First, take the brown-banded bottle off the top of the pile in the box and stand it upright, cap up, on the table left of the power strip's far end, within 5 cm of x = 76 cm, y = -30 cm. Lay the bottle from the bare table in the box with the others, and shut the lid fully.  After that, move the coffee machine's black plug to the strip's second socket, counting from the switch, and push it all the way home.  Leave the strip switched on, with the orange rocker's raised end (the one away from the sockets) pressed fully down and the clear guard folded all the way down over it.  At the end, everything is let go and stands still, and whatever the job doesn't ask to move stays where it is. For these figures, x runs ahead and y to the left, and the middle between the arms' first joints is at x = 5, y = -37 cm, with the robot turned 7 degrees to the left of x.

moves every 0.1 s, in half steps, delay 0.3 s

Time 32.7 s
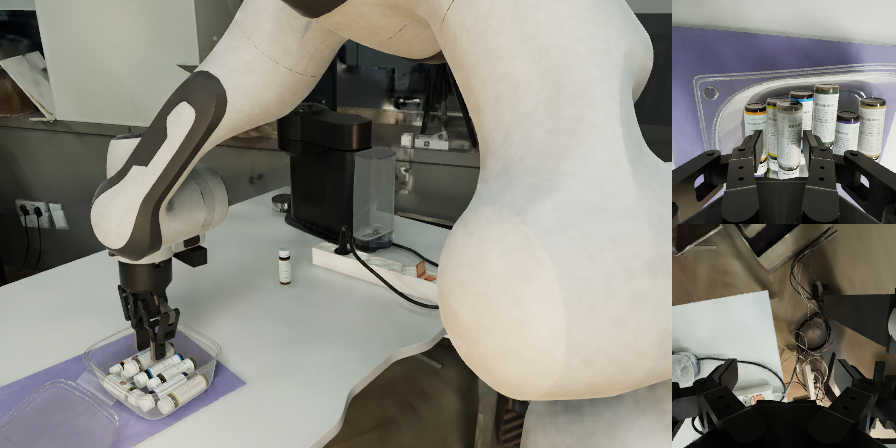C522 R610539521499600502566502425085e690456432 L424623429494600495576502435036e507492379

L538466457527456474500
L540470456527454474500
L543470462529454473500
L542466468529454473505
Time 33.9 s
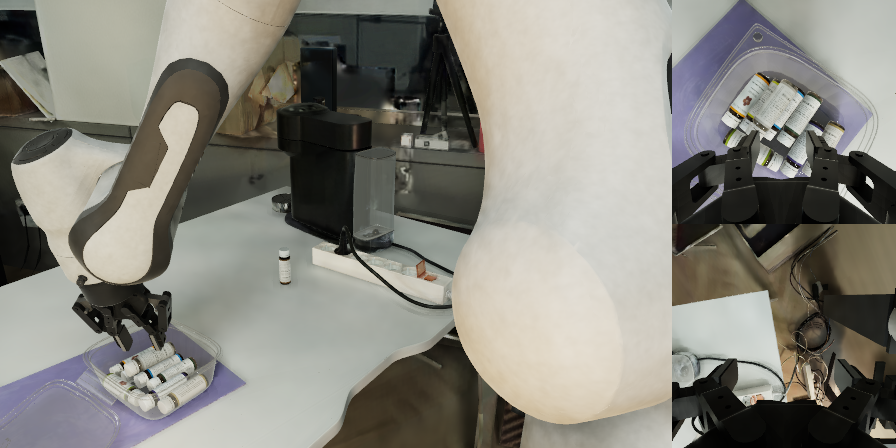C522 R610539521499600502566502425085e690456432 L426614419511595530599490494042e502478365

L538464467529460483500
L537464465529460483500
L537464465530460485500e499454431
L537466463531462485500e499454431
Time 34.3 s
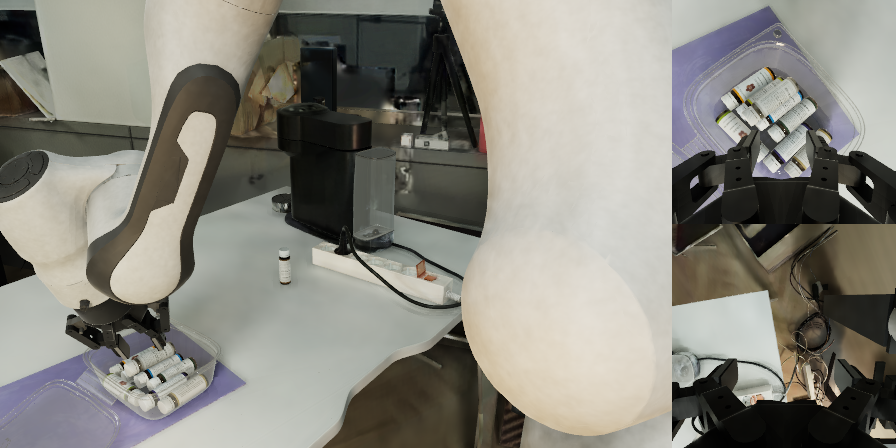C522 R610539521499600502566502425085e690456432 L428612414511589545596480518042e500475360

L536466461531462485500
L536466457530462485500
L536466461530462485500
L537464465532462487500
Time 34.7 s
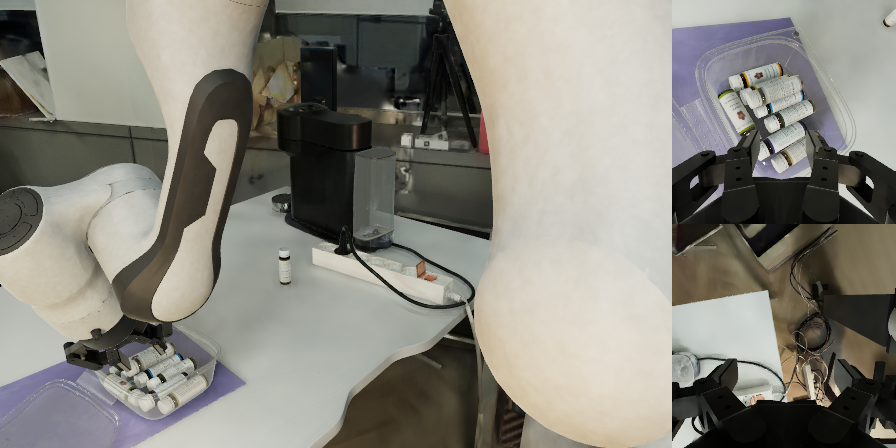C522 R610539521499600502566502425085e690456432 L429612408506582557587468537042e498472354

L537464465532462487500
L537464465532460487500
L535464464532460487500
L533464464532460489500
